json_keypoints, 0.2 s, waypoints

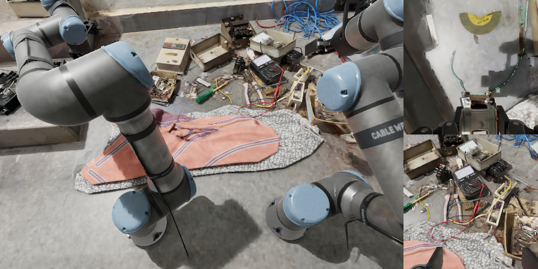R 374 -325 441, 52 -1 -85, -2 -100 0, 87. L 594 487 207, -1 0 -100, -36 -93 0, 42. Camera -162 40 942, 50 0 -87, -4 -100 -2
{"right": {"points": [311.3, -323.4, 543.0, 374.6, -271.0, 440.5, 373.0, -378.0, 440.6]}, "left": {"points": [594.5, 486.9, 326.9, 582.7, 457.8, 206.9, 604.9, 516.1, 206.9]}}

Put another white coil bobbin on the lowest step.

{"right": {"points": [311.3, -323.4, 543.0, 374.6, -270.7, 440.5, 373.0, -378.3, 440.6]}, "left": {"points": [569.4, 587.4, 378.9, 566.0, 576.2, 259.0, 571.6, 598.3, 258.9]}}
